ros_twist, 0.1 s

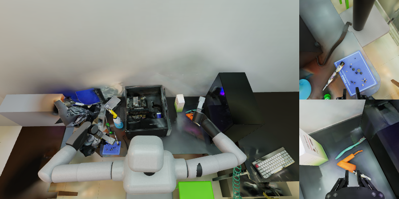R 478 -405 170, 53 -24 -81, -42 -91 0, 19. L 265 330 97, -5 -23 -97, -88 48 -7, 23. Camera -120 5 1346, 53 -1 -85, -2 -100 0

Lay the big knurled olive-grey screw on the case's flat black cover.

right_twist: {linear: {x: 0.000, y: 0.000, z: 0.000}, angular: {x: 0.00, y: 0.00, z: 0.00}}
right_gripper: {position: 0.018}
left_twist: {linear: {x: -0.043, y: 0.010, z: -0.042}, angular: {x: 0.09, y: 0.07, z: -0.20}}
left_gripper: {position: 0.024}
